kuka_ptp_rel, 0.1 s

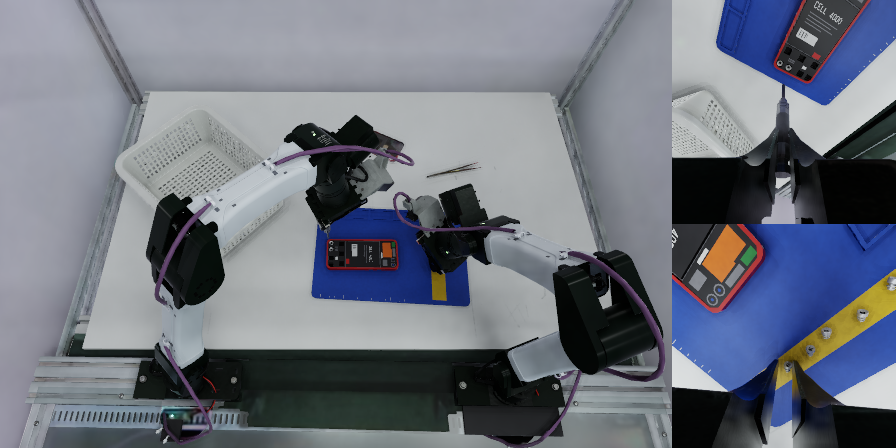R joints 21 84 40 -21 -10 -19, 255 -188 20, 31 31 -90, 68 -73 -2, 18. L joints -44 111 103 -70 0 17, 285 49 145, 13 -15 -98, -87 -49 -4, 14. Camera -157 15 946, 48 1 -88, 2 -100 -1

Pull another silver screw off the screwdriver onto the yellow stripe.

R: PTP_REL {A1 0.11, A2 -1.83, A3 -0.58, A4 0.03, A5 0.11, A6 0.03}
R: GRIP(18.5)
L: PTP_REL {A1 -0.32, A2 -0.32, A3 -0.45, A4 -0.62, A5 0.62, A6 9.24}
L: GRIP(0.0)
